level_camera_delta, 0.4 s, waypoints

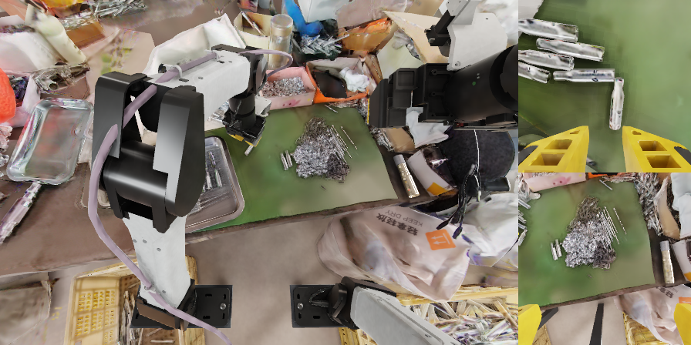R 228 244 216, 3 88 48, 100 -2 -2, 94. L -34 499 347, 1 100 6, 89 1 -45, 24. Camera 550, 0 90 44, 100 0 0

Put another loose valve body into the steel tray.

R500500500500500500500 L506510500498504501501
